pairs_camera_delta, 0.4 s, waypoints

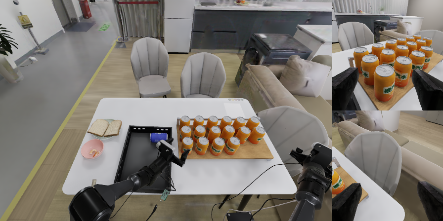R 617 201 660, 67 -11 73, 68 50 -54, 83. L 63 176 776, 64 -42 65, 76 46 -45, 83. Camera 895, 1 -70 -71

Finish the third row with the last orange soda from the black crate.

R: position x=+0 y=+0 z=+0 rotation rx=+0.1 ry=-0.1 rz=+0.1 grip=-1 | L: position x=+0 y=+7 z=+7 rotation rx=-1.4 ry=-0.6 rz=+0.6 grip=+1
